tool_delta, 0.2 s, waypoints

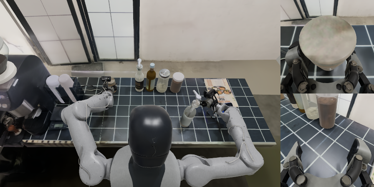R 454 983 657, -62 24 75, 77 0 64, 105. L -228 1038 809, 0 38 92, 100 0 0, 79. Camera 1117, 1 82 57, 100 -1 0

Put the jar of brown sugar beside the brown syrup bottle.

R500500500500500500501 L518500493500501500490
